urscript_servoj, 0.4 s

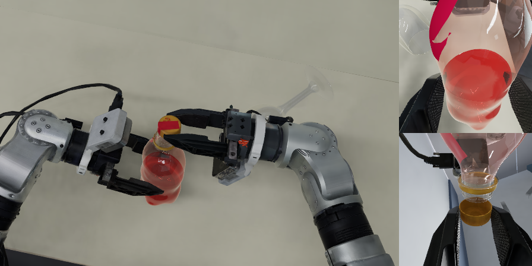R joints -67 -39 57 31 -95 -6 -67, 322 34 207, -9 99 14, -94 -13 32, 28. L joints -36 39 -14 6 -30 33 -75, 282 52 100, -1 -96 -30, -94 -9 32, 55. Camera 150 -38 847, 26 6 -96, 23 -97 0
servoj([-1.1733, -0.6804, 0.9956, 0.5339, -1.6624, -0.0995, -1.1757]) # right
rq_move(170) # right
servoj([-0.6246, 0.6728, -0.2487, 0.1082, -0.5298, 0.5714, -1.3123]) # left
rq_move(85) # left

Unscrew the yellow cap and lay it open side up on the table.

servoj([-1.1903, -0.6887, 0.9919, 0.5290, -1.6494, -0.1204, -1.1708]) # right
rq_move(255) # right
servoj([-0.6321, 0.7068, -0.2814, 0.1155, -0.5824, 0.5557, -1.2818]) # left
rq_move(211) # left
